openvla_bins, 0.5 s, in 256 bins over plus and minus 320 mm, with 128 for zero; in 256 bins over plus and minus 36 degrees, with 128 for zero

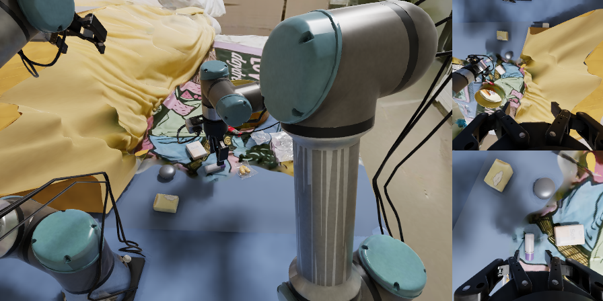R -30 21 985, 1 74 67, -39 -62 68, 58. L -338 -239 720, 5 32 95, -100 -3 7, 88. Camera 735, 0 -73 -68

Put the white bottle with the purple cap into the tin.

128 128 128 128 128 128 170 128 128 128 128 128 128 255
